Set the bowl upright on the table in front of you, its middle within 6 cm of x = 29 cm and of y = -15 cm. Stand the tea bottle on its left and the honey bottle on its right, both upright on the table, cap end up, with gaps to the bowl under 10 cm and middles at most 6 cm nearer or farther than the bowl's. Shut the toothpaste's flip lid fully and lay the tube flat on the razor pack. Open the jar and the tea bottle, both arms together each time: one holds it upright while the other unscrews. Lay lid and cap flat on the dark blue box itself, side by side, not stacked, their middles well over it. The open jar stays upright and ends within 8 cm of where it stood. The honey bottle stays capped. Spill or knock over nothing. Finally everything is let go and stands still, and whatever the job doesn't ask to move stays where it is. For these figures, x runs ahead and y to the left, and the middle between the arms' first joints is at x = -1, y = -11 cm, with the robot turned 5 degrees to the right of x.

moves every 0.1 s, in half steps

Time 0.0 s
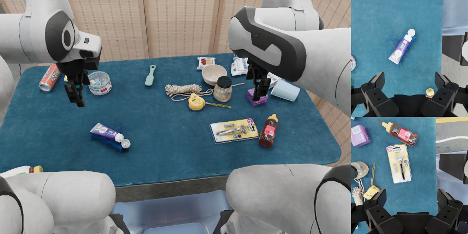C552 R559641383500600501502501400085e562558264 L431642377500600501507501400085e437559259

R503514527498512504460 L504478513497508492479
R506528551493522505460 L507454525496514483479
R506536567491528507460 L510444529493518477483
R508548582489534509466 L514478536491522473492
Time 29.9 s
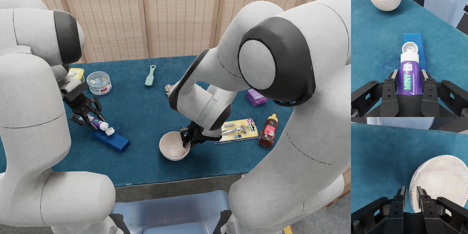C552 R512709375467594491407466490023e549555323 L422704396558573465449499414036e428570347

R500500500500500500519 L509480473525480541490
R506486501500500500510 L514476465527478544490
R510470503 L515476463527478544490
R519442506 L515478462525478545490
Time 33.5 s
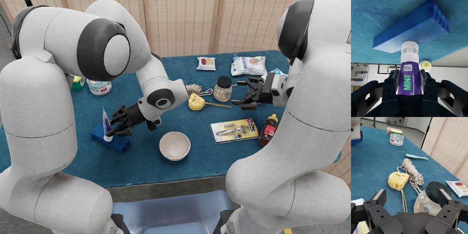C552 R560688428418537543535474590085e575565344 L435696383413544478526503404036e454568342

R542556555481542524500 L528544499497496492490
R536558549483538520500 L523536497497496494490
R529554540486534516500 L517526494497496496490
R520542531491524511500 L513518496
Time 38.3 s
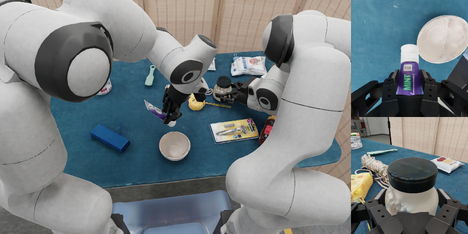C552 R553709453431532565568500573080e576582362 L491686391463592488527499404036e452558324

R498502498500498500460 L584486508508508467490
R498502498500498500460 L584486506508508467490
R496502498500498500460 L586486506508510467490
R496502498500498500460 L584486506508510467490
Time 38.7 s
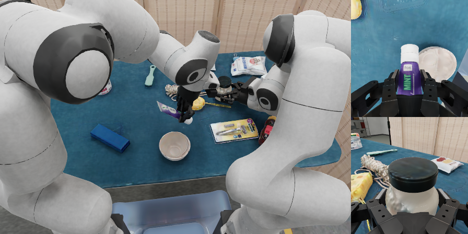C552 R554709453431532565568499573079e577582362 L506685392480598493526498404036e452557323

Re514502498 L584488506508510467490
Re514502498 L586492508508510465490
L584496508508510467490
L586502506508510467490
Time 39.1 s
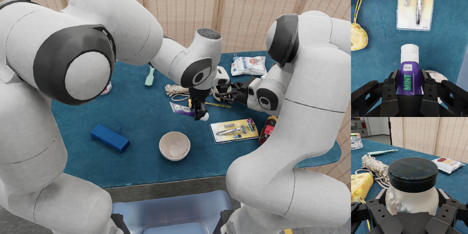C552 R553709453430532564568499574079e578583362 L520684394497600497525498403036e453558324

L588506507508510467490
L588508507508508467490
L588512509510508467490
L590516509510510465490
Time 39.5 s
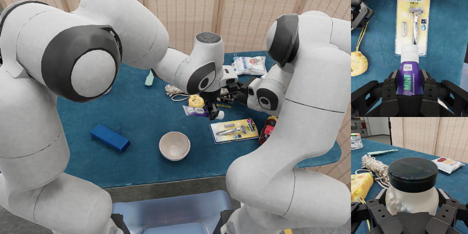C552 R553709453430532564568499574079e578583362 L533685395512599501524498403036e455559326

L588518509510510467490
Re513500496 L587526511510510467490
Re515500496 L587532513510510465490
L585534514510510465490
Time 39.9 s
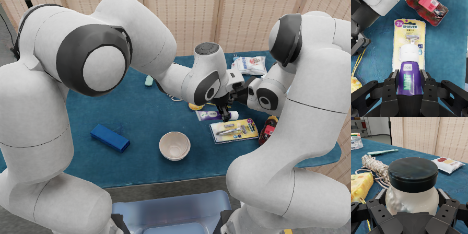C552 R553709453430532564568499574079e580583362 L547689396529595505523498403036e458563332

L579546516510508465490
L572556517510508465490
L564558518510508467490
L546544516509508475490
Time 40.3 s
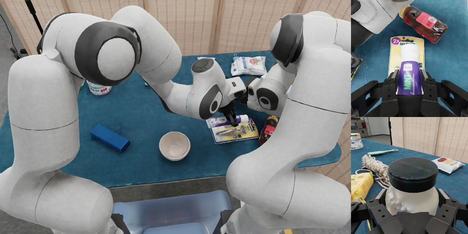C552 R553709453430532564568499574079e580583361 L558696397545589508521498402036e460571343

L538538517509508479490
L532530516508506483490
L529526514508506485490
Re512502497 L525522509508508487490
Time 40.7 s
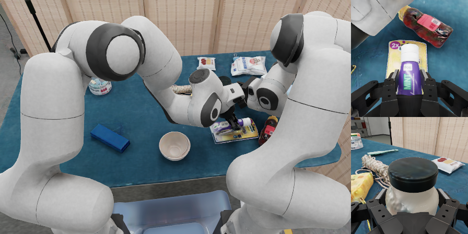C552 R553709453430532564568499574079e581583361 L562704398552585509521497402036e460580352

Re515502496 L521516509507508489490
L517508508507508491490
L511504509509508493490
L509502507509508495490
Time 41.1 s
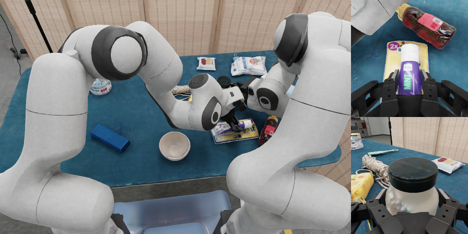C552 R553709453430532564568499574079e582583361 L564708398555583509521497402036e460584356

L505504507509508495490
L505506505509508495490
L503504504508508497490
L503500504508508497490
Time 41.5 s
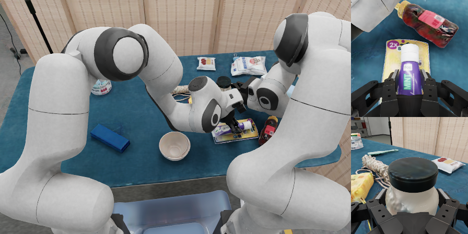C552 R553709453430532564568500574079e582583361 L564711398555583509521497402036e461586357

L503494506508508497490
L503490506508508497490
L503488506508508497490
L503488504508508497490
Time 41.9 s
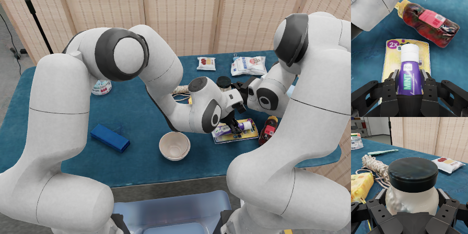C552 R553709453430532564568500574079e582583361 L565711398556583510521497402036e461587358

L503488504508508497490
L502490502506508499490
L500492502504506499490
L498496500
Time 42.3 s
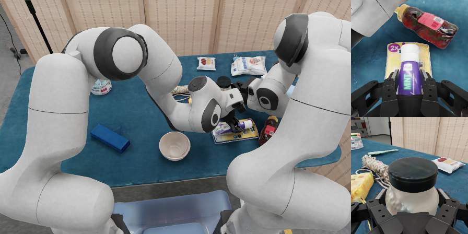C552 R553709453430532564568500574079e582583361 L565709399557582510518500402036e460587358

hold
L499502496
L499502496
L499502496
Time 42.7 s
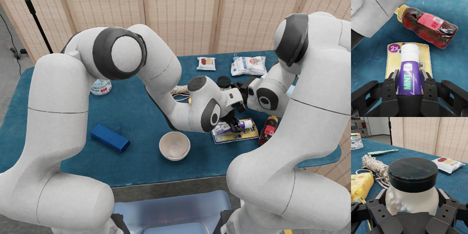C552 R553709453430532564568500574079e582583361 L565709399557581510518500402036e460587358

hold
hold
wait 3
L500498500500498500519
L498498500500498500519
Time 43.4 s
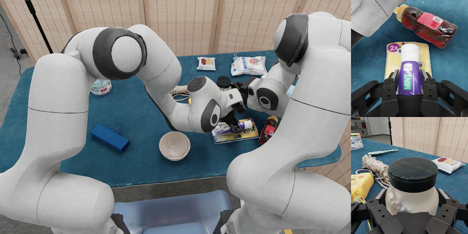C552 R553709453430532564568500574079e582583361 L565710399557581510518500402036e460587358

L498498500500500500519
L498498498500500502512
L494484497
L490468497
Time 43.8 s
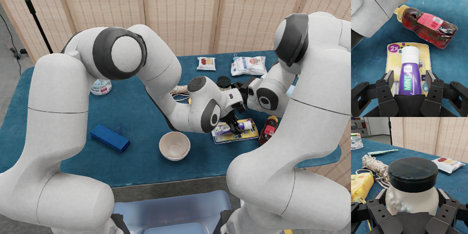C552 R553709453430532564568500574079e582583361 L565709399557581511518501402055e459586358

L483442506
L476422513
L469422537497508512530
L465430554497516524530
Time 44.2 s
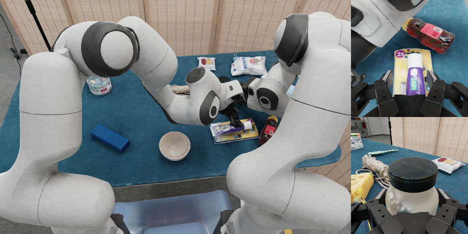C552 R553709453430532564568500574079e582583361 L563700403557582511516502401063e456581355

L471446553497516526527
L480456568501522528518
L487464575500524532509
L494476566501522528500
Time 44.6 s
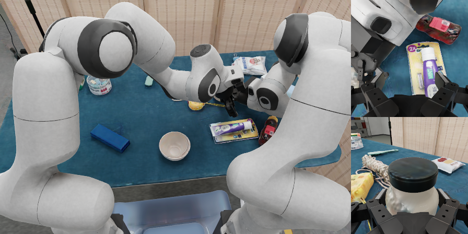C552 R553709453430532564568500574079e582583361 L559694412546588506505504400085e457576350

L497478574500524530500
L498480580500526532500
L501484573501522528500
L504486581501524528500
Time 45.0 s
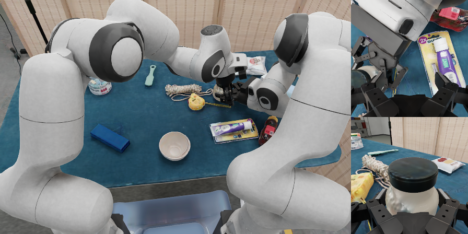C552 R553709453430532564568500574079e582583361 L557690423534594503493506400085e460578350

L503492587500526530500
L507496577499524526500
L508496586501524526500
L508498584501524526500
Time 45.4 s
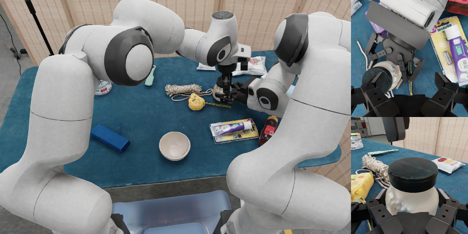C552 R553709453430532564568500574079e582583361 L555688433521598501481505402085e465584354

L506496579501524526500
L511498560500518520500
L512498552498516518500
L511498546498514516500
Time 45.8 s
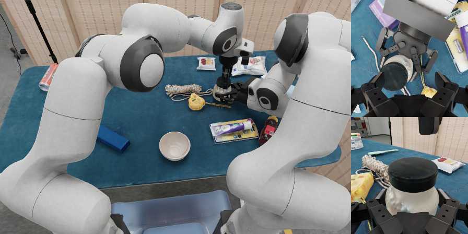C552 R553709453430532564568500574079e582583361 L555687442512599500472504404085e469592357

L509496543500514516500
L507494539500512514500
L508494531501510512500
L507494527499510510500
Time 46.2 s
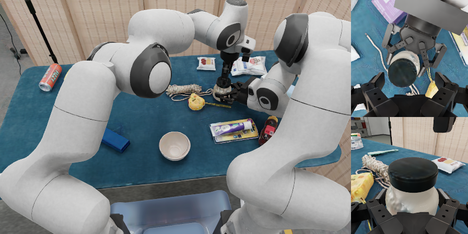C552 R553709453430532564568500574079e582583361 L554687447506600501467503406085e473598359

L507494525499510510500
L505494525499510510500
L505492523501508510500
L506494515499506508500
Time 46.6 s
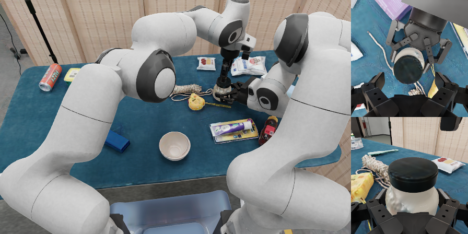C552 R553709453430532564568500574079e582583361 L554687450504600501464502407085e475603360

L507494507499506508500
L508494503499504506500
L506494501499504506500
L506494499499504506500
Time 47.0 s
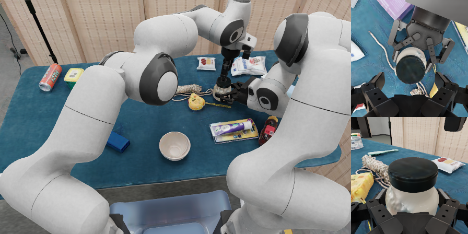C552 R553709453430532564568500574079e582583361 L555687451503600501464502407085e476606360

L504494497499504506500
L506492499
L504494500
L502494502
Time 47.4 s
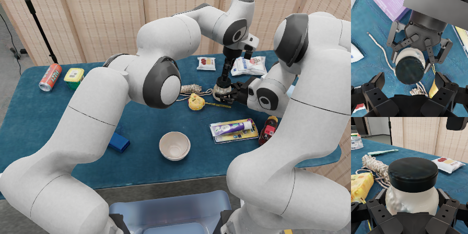C552 R553709453430532564568500574079e582583361 L555686450500600500462500407085e478607360

L498498504
hold
hold
hold
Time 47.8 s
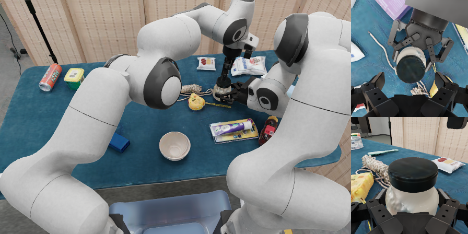C552 R553709453430532564568500574079e582583361 L555686451500600501462500407085e478608360

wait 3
L494528499
L490554503
L487568504
L491570507
L497564506
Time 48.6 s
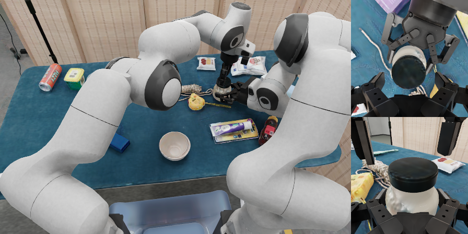C552 R553709453430532564568500574079e582583361 L553695451499600499462498407085e478611361

L501540506
L503520506
L503506506
L503500506
